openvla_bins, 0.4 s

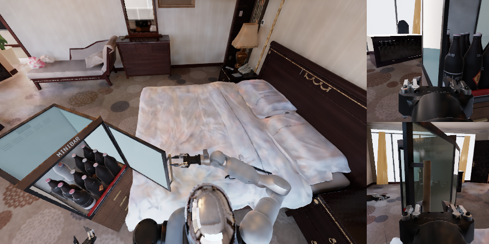R -78 256 921, -99 8 10, 1 -72 69, 46. L -597 636 817, -80 -24 55, 57 -58 58, 56. Camera 1261, 1 -70 -72

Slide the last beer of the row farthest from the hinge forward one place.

162 125 126 128 129 128 116 124 147 125 131 129 135 141
